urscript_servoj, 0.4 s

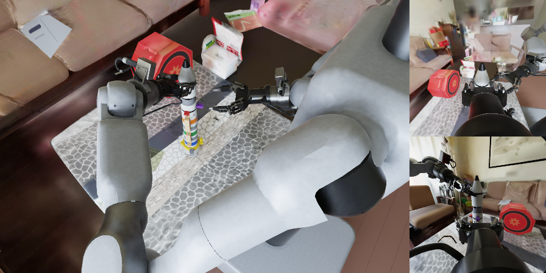R joints -45 26 -47 129 39 9 42, 388 -60 332, 84 47 -26, 49 -87 -1, 84. L joints 16 -41 22 -100 -42 23 49, 460 -17 407, 9 -88 -46, -100 -10 0, 56. Camera 28 449 992, 36 -46 -82, -79 -62 0
servoj([-0.7844, 0.4524, -0.8267, 2.2439, 0.6806, 0.1591, 0.7247]) # right
rq_move(12) # right
servoj([0.2800, -0.7135, 0.3912, -1.7511, -0.7413, 0.4033, 0.8546]) # left
rq_move(93) # left

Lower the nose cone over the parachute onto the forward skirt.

servoj([0.2702, -0.7082, 0.4233, -1.7460, -0.7532, 0.3840, 0.8364]) # left
rq_move(213) # left
